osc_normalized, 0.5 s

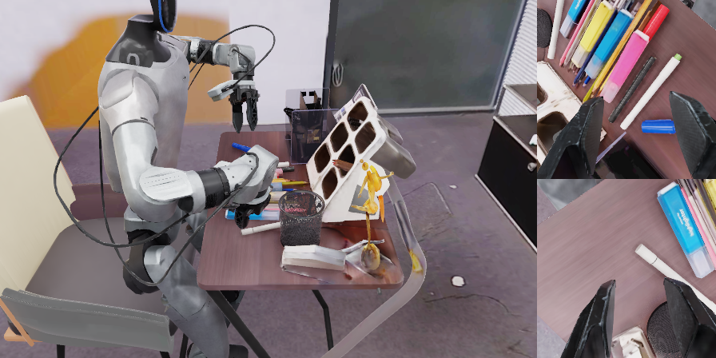R 193 -126 70, -19 32 -93, 49 85 20, 35. L 158 165 114, 9 -55 -83, -66 59 -47, 46. Camera 295 -835 654, -7 82 -57, 100 8 -1

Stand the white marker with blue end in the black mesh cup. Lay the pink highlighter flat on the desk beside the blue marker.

[0.018, 0.081, -0.045, -0.133, -0.259, 0.494, 0.26, 0.000, -0.111, -0.061, 0.275, -0.072, -0.351, 0.03]
